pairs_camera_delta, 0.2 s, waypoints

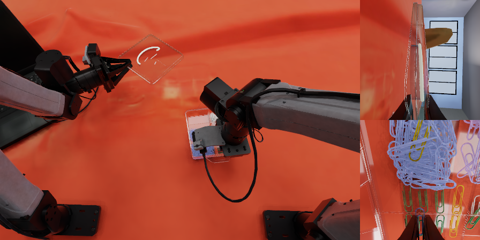R 135 78 550, 4 46 89, -12 -88 46, 7. L -159 -166 566, 85 -45 29, 6 -45 -89, 14. Camera 565, -1 -40 -92

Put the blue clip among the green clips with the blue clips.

R: position x=+0 y=-18 z=-35 rotation rx=+0.6 ry=+0.2 rz=+0.6 grip=-3 | L: position x=+0 y=-1 z=-1 rotation rx=-0.4 ry=+0.1 rz=+0.4 grip=-5
